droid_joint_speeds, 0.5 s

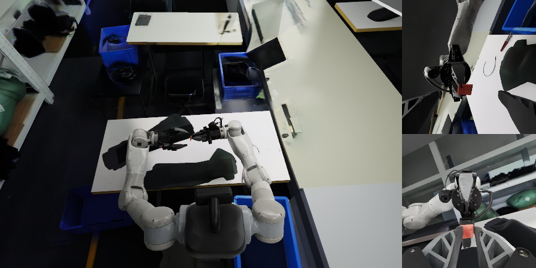R joints -39 -80 59 -46 33 18 84, 494 70 253, -15 99 4, 93 16 -33, 16. L joints 48 -53 -69 -72 -18 -55 -81, 490 110 257, 6 -96 -28, -36 24 -90, 82. Camera -155 39 1271, 55 -1 -83, -6 -100 -2

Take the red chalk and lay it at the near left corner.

[0.00, 0.00, 0.00, 0.00, 0.00, 0.00, 0.00, 0.84, -0.08, 0.08, 0.21, -0.03, 0.05, 0.02, 0.21, 0.15]
